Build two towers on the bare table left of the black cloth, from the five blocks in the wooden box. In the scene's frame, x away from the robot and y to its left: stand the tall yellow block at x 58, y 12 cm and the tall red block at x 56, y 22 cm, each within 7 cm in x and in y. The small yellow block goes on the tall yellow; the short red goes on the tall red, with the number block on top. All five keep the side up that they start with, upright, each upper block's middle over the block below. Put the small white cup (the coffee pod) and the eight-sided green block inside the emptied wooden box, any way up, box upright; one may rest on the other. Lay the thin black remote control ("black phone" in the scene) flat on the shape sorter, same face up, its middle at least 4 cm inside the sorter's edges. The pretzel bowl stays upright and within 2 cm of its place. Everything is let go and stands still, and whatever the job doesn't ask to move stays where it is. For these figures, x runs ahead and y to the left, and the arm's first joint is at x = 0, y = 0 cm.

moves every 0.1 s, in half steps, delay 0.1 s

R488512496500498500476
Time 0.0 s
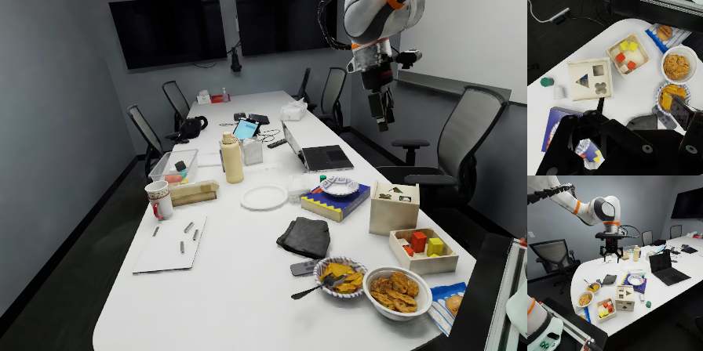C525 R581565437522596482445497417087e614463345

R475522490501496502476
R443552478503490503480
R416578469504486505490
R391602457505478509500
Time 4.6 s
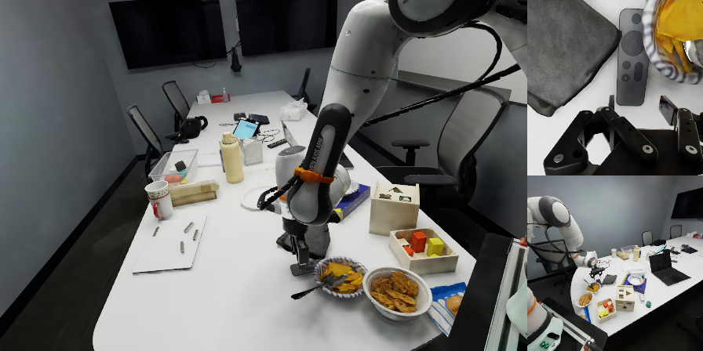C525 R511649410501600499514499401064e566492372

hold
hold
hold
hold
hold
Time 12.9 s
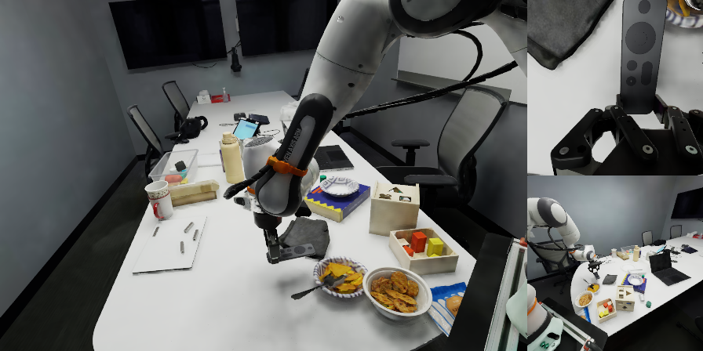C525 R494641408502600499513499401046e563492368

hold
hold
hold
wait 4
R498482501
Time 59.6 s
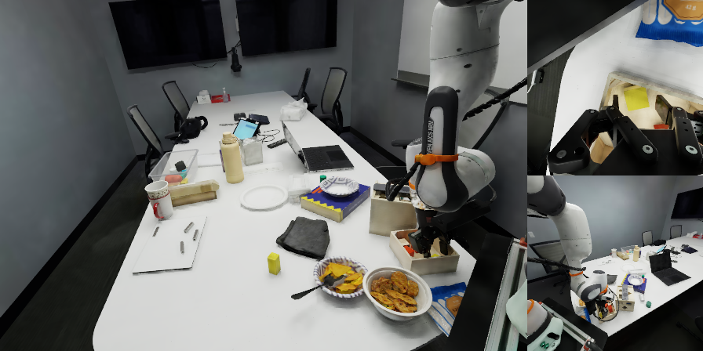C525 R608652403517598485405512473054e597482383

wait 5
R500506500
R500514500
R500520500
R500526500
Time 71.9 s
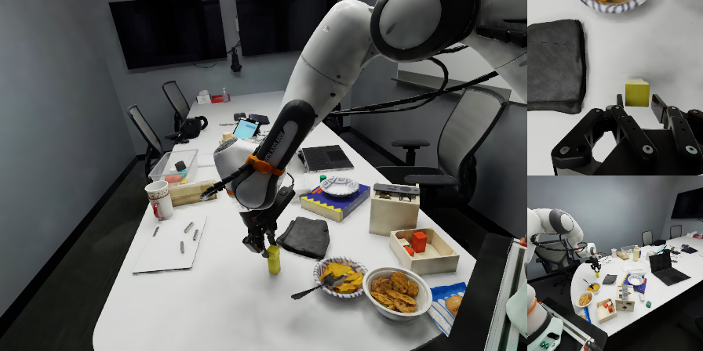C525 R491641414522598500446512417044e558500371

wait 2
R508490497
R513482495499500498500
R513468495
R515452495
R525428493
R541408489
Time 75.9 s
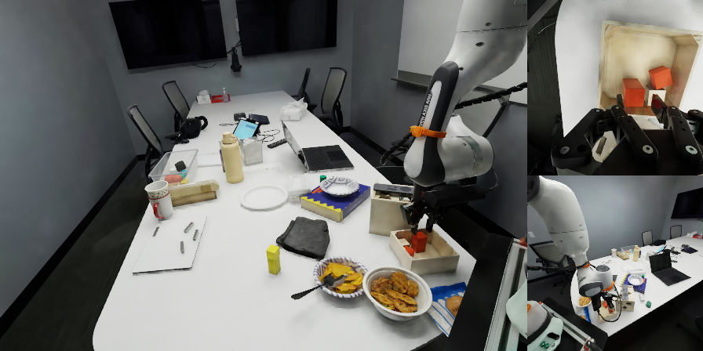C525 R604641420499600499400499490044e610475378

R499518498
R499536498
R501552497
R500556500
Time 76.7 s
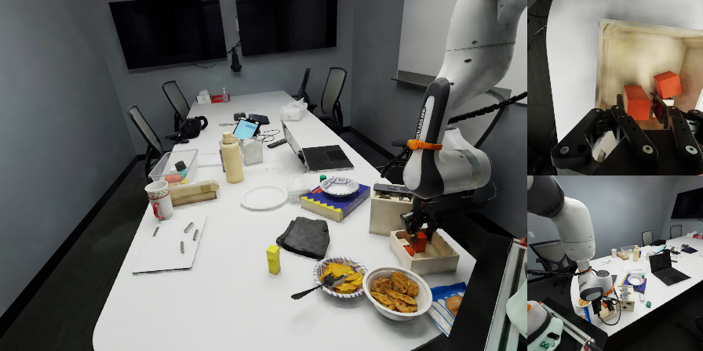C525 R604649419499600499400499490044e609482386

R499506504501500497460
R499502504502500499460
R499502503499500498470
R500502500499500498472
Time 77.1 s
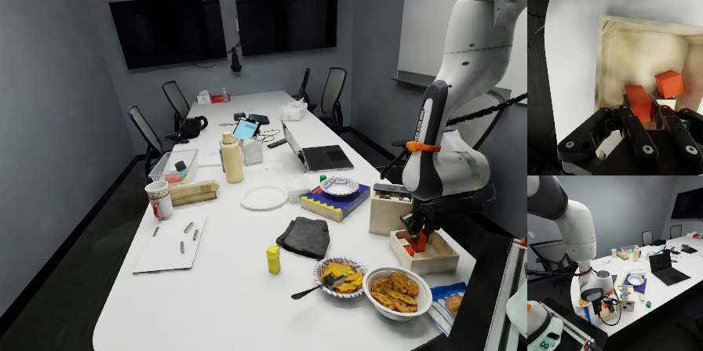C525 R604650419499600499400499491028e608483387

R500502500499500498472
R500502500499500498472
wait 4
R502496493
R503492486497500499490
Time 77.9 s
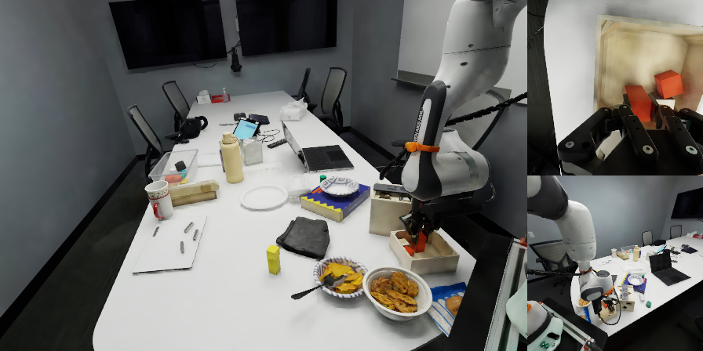C525 R604650419500600500400500490028e608483387

R503480486
R503468486
R503438486
R503406486
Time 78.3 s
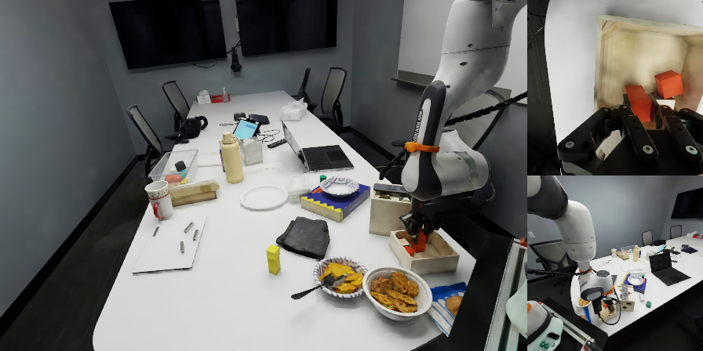C525 R604649419500600499400500490028e607481385

R503390484
R502382482
R501408478
R502438476
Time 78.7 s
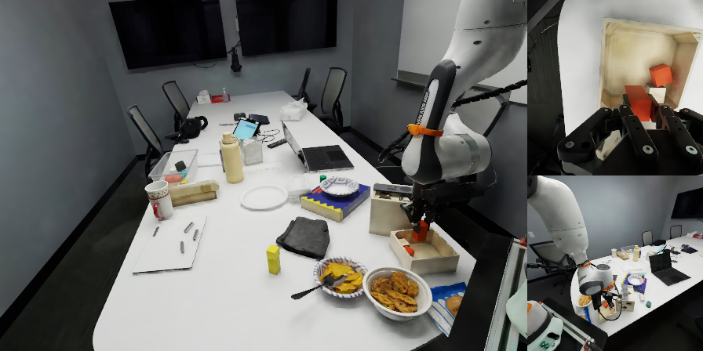C525 R604638421501600499400500490028e608474375

R502464476
R504480477
R504488482
R505488483
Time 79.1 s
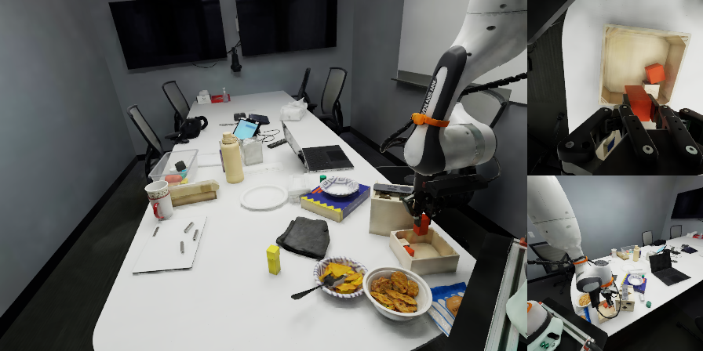C525 R604633420500600500400500490028e609470369

R503488486
R503488486
R503488486
R503488486
R503488486
R502488489
R501488491
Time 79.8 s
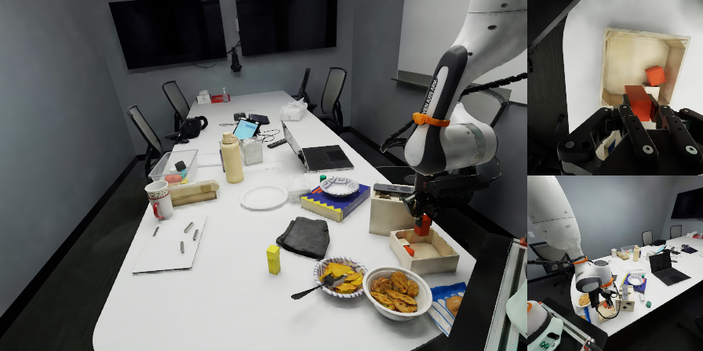C525 R604633418500600499400500490028e610470368

R501490496
R501494497
hold
hold
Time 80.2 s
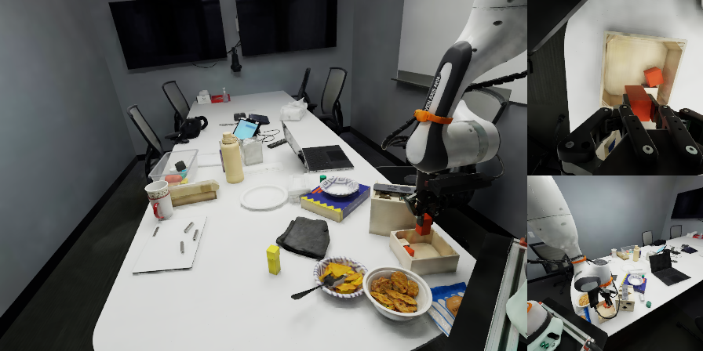C525 R604632418500600498400500491028e610469366

hold
hold
R500494500
R500486500
R478482497
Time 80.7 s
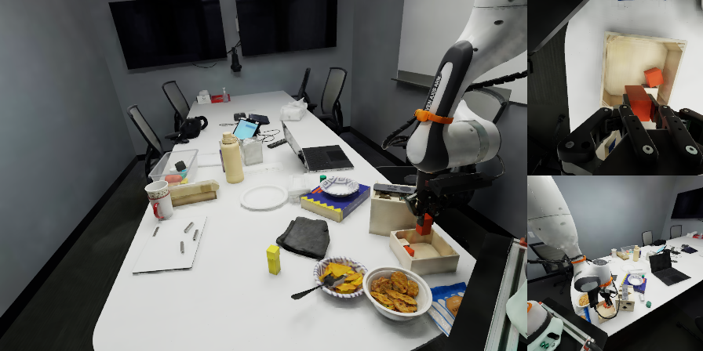C525 R605631417500600498400500490028e610469365

R457482492
R410486482500494500490
R377490472500488500490
R347494464500480500490
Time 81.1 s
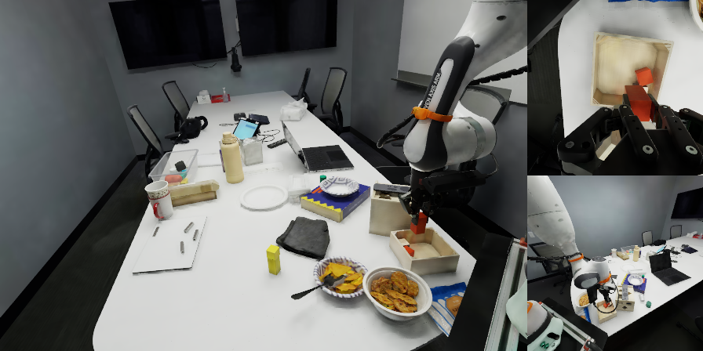C525 R598629416500600498401500488028e609468362

R328496460501472502490
R322498460501464502490
R319500466500460500490
R321502469500456500490
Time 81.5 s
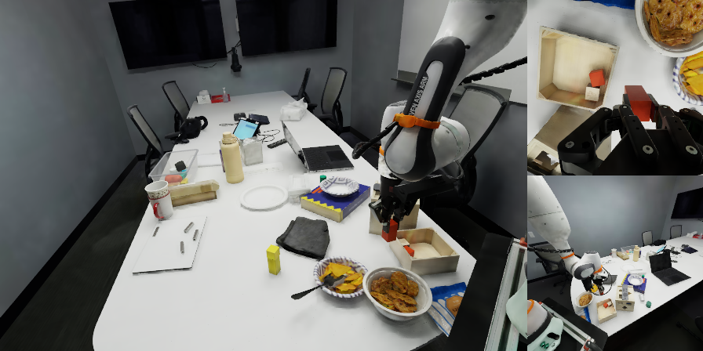C525 R573628410500600499404500473028e602467359

R320508472500452500490
R318514473497450499490
R315520471497448499490
R313524470496446499490
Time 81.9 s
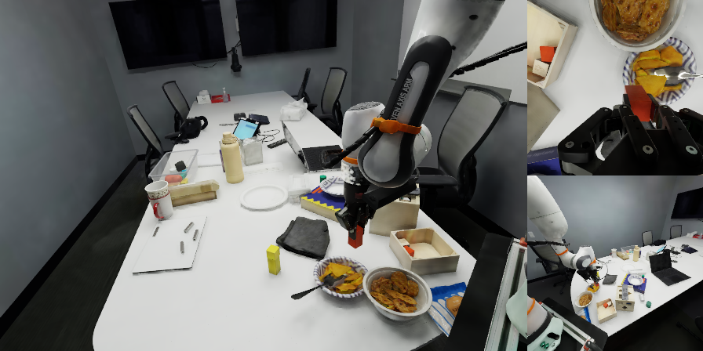C525 R548626404500600500414500449028e595469358

R310526469496446499490
R309528467494446502490
R307528468492446503490
R307536468491448503490
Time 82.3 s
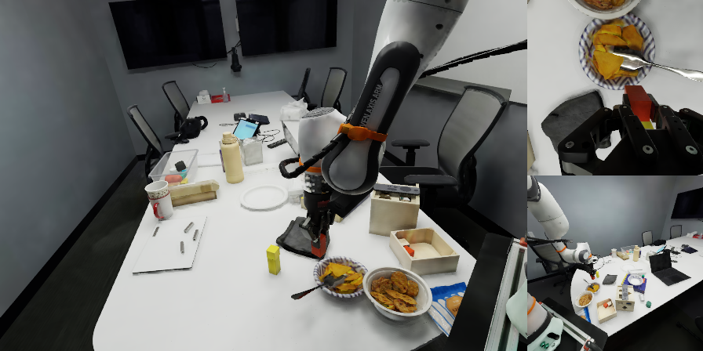C525 R522625398500600500431500428028e586473360

R306542468491450503490
R312566468492454503490
R316586467492460501490
R350614474496468499490
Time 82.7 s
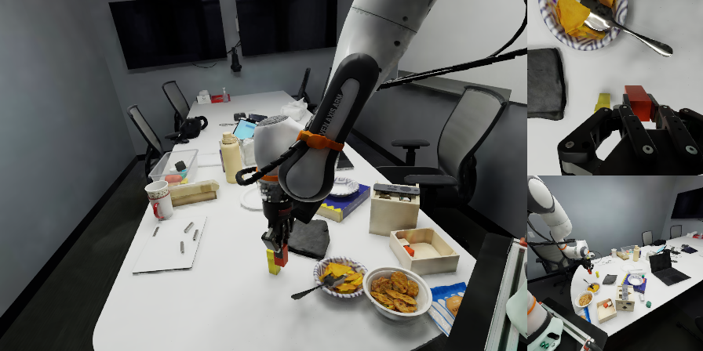C525 R497627393499600499450498413028e575480364

R382634479497476499490
R424632491501484497490
R455620499503492497490
R469586503
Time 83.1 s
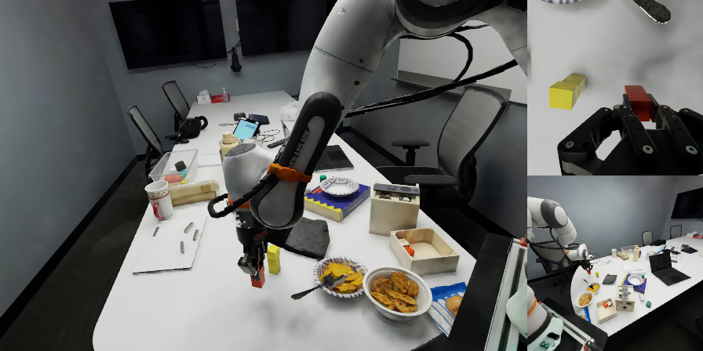C525 R483640390501600499461499408028e562493367

R474556503
R475534501
R476524498
R480524497
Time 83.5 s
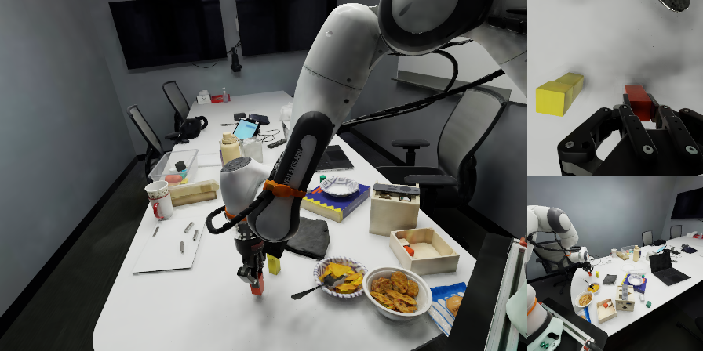C525 R482646391503600500462501408028e558498368

R483526493
R485526493
R485526493
R485526493
R485526493
R485526493
R485526493
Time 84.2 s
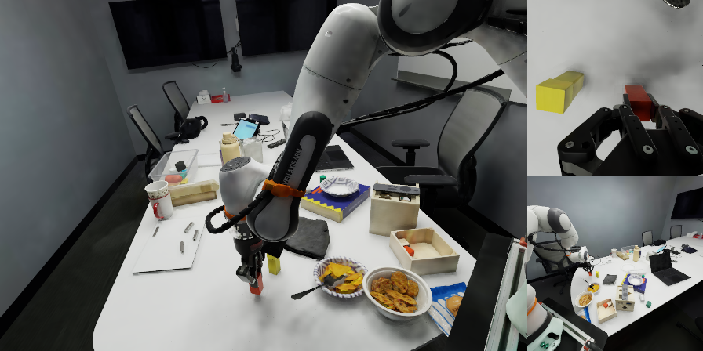C525 R481646391502600500462501408028e558498368

R487520494
R493512498
R494504500
R496500501
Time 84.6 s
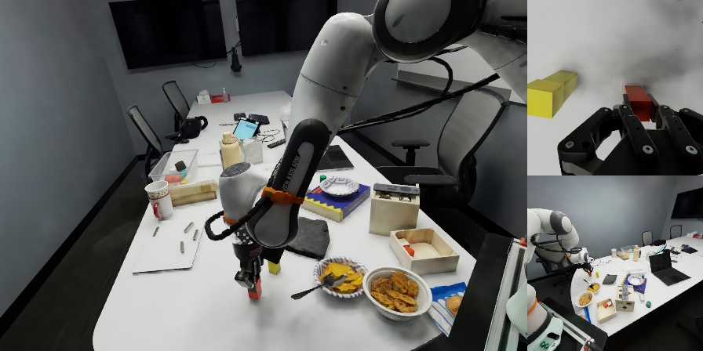C525 R480649390501600499462500408028e556501369

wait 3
R498506501
R500514500
R500514500
R500512500
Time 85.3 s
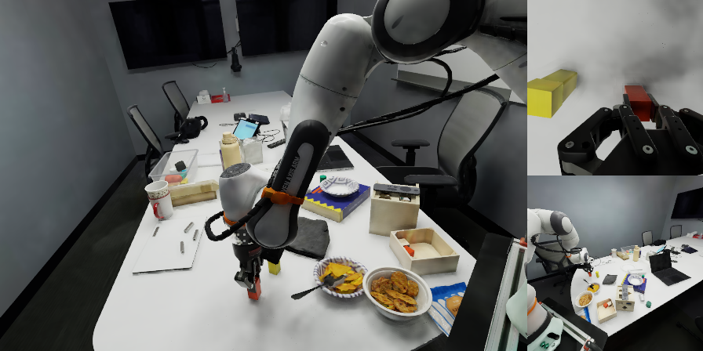C525 R479650390501600500461500408028e556501369

R498506501500500500515
R498502501500500500515
R498502501500500500515
R500502500500500500507
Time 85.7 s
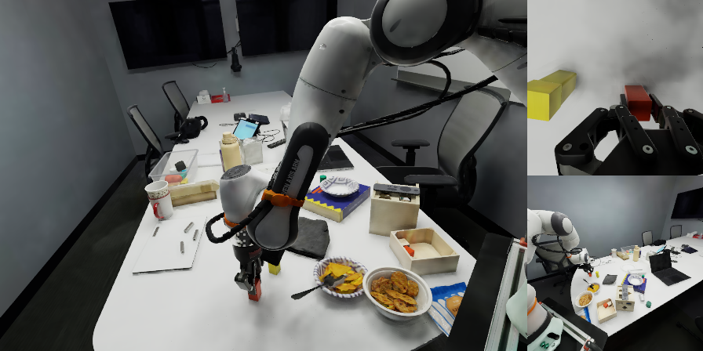C525 R479651390501600499461500408040e556502369

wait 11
R506492498
R512484498499500498500
R512468498
R512452498
R528408496501500496500
R550370492499502492500
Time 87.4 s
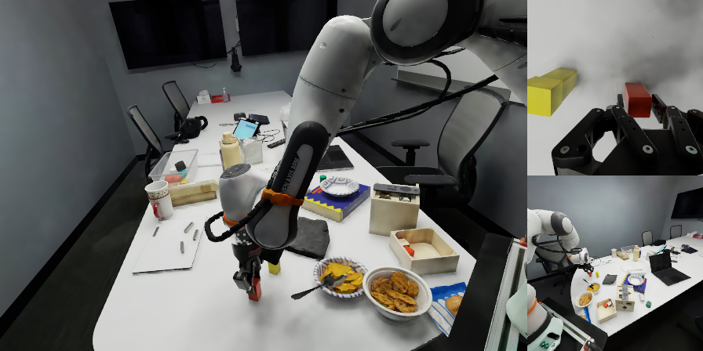C525 R478649391500600500461500408043e557500368

R589360498497508497500
R620362501494514502500
R668398507491520503500
R702432512488524502500
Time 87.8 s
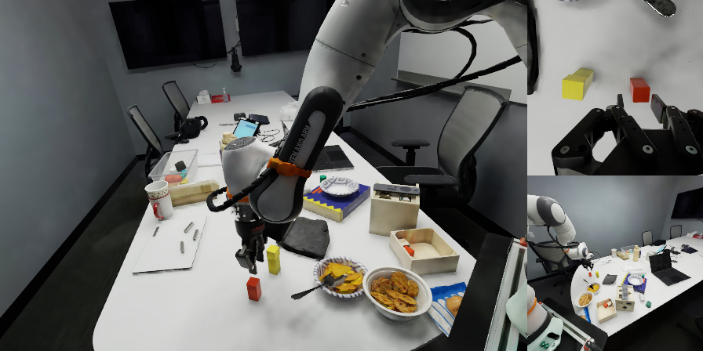C525 R485633394499600501457501410043e565489366

R719462510487528505486
R722476509488530507486
R719482506488532509490
R715482505490534508500
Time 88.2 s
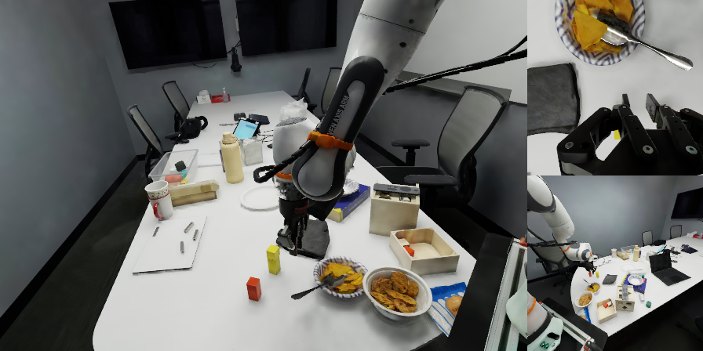C525 R513629399497600496443495418029e580477365

R711480506492534507500
R707480508496536506500
R703480509501534502500
R701480510506534498500
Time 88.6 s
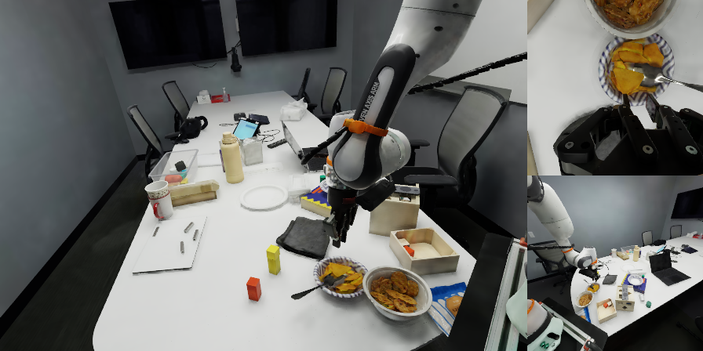C525 R543630403493599492428489432029e593471364

R697482509508532493500
R696482512507530491500
R692508496497526492500
R689532480488520496500
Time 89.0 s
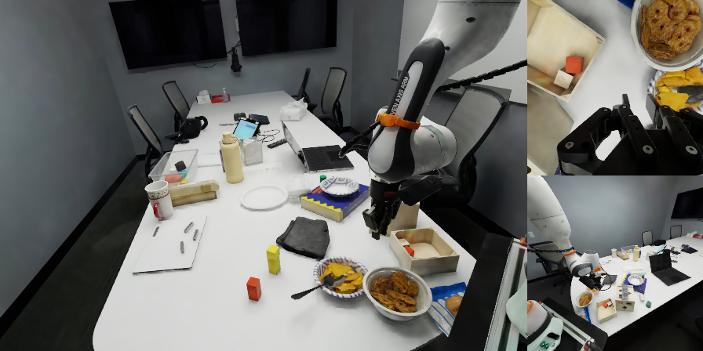C525 R571630407495600495416493446029e602468362

R649544506488514509500
R607548538494510519500
R555552540495504527500
R518556527494500530500
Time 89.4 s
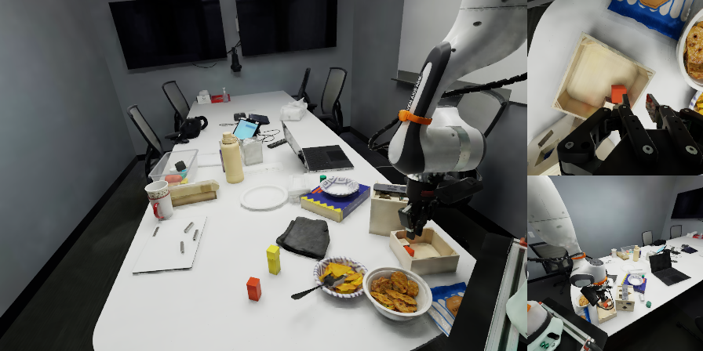C525 R593634408492599491411489455029e609469367

R496544512494498524500
R487528505497498516500
R485514501499498509500
R485502501502498506500
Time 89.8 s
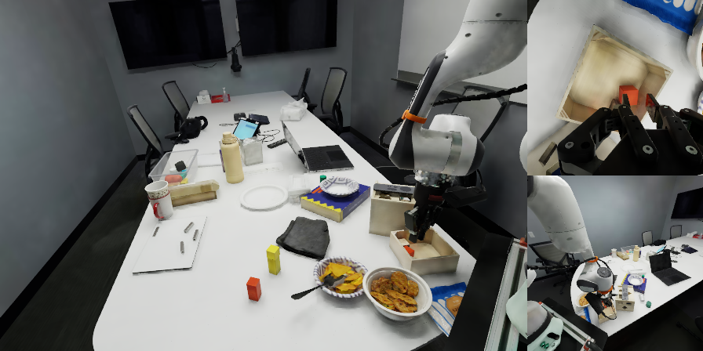C525 R596641411482598488413479456029e616474377

R491498499
R495496498
R499496498
R501498497
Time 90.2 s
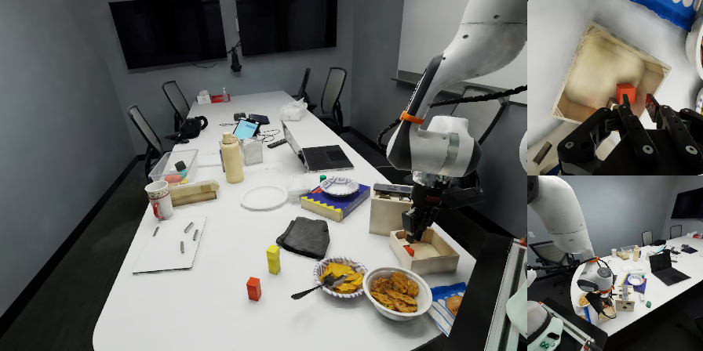C525 R594641411481598489413478456029e617475378

R501498496
R501498496
R499498496
R499498496
R501498496
R501498496
R501498496
R501498496
R501508496
R501518496
R501540496
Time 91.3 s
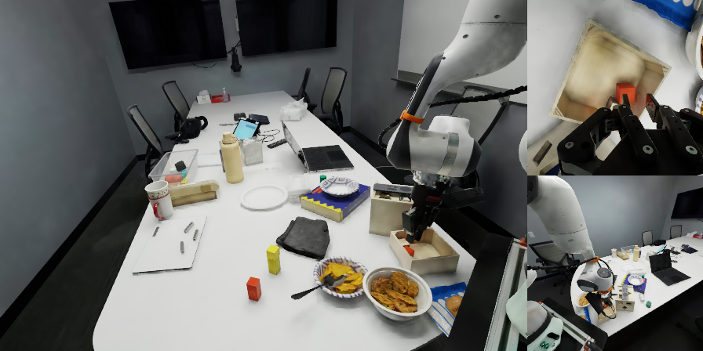C525 R594641411481598489413478456029e617476379

R499556496
R497560499
R494560502
R495542504499500503512
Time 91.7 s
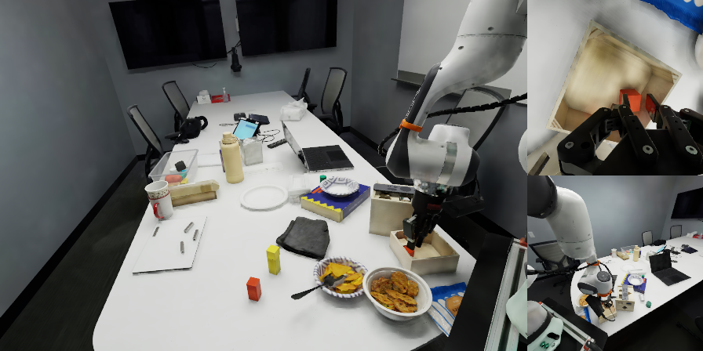C525 R595647410481598490413478455029e619480384

R496526506499500503512
R498512505499498503509
R500504506
R501500504
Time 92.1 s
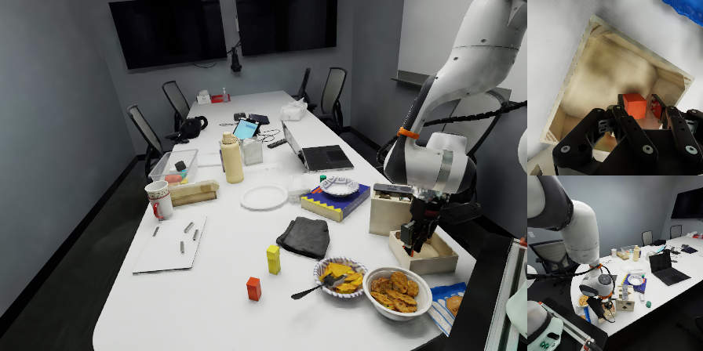C525 R594651411480597489413477456042e621485390

hold
hold
hold
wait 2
R504508499
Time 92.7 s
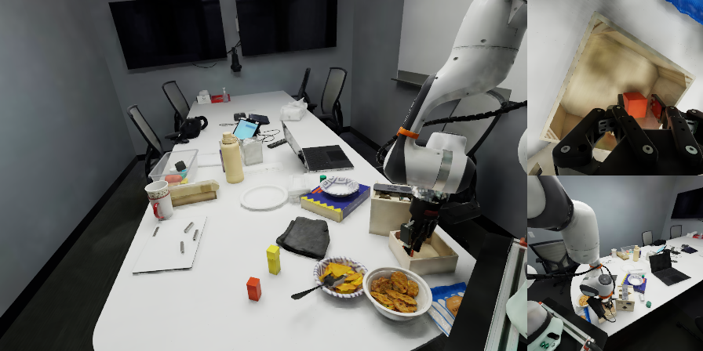C525 R594651411480597489414477455042e621485390

R504516499
R502522499
R502526499
R501520502
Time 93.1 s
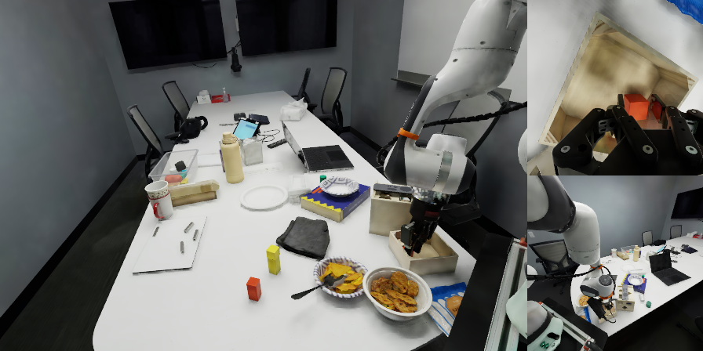C525 R594653411480597488414477455042e622486391

R503514501
R503508503502502499460
R503506503503500497460
R503504503503500497462
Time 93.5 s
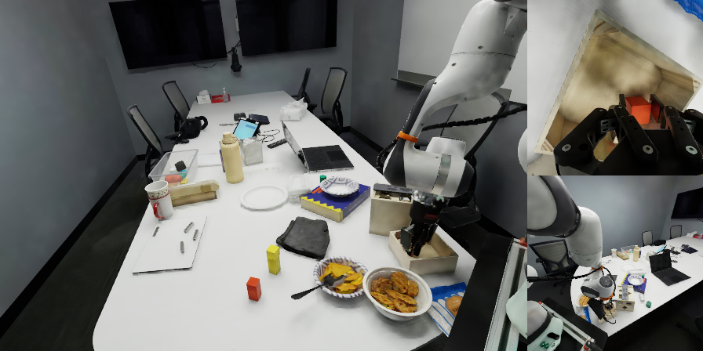C525 R594655411479597488414476455034e623488392

R501502502501500497470
R501502502501500497470
R501502502501500497470
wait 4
R502496495
R504492488
R505480485
R507468483
R508438480
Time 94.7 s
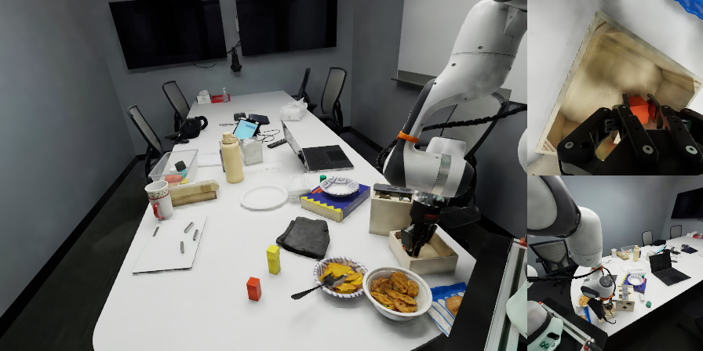C525 R594654410480597488414476455030e622487392

R507408478
R503390480
R503382480
R506406481
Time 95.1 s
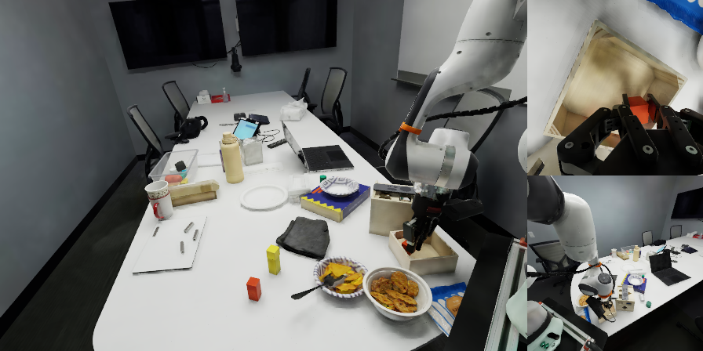C525 R594647410480597489414477454030e620481385

R507434478
R506462476
R503478478
R499486479496504499490
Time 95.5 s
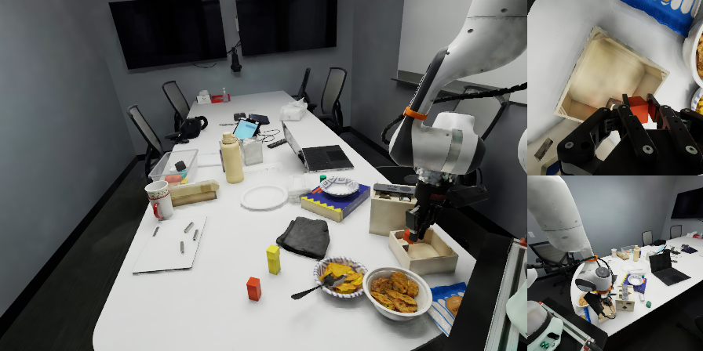C525 R595639410480598490414478453030e617473375

R498486482
R498486484
R499486485
R499486485
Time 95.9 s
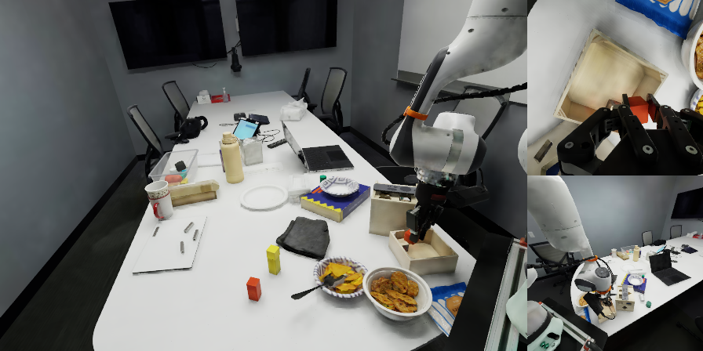C525 R595639409480597489414478453030e617473374

R499486485
R499486485
R499486485
R500486487
R499488492
R501492496
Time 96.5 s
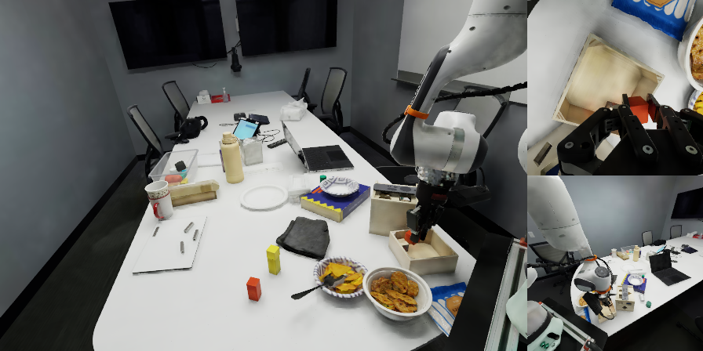C525 R595638408480597488414477455030e617472373

R501496497
hold
hold
hold
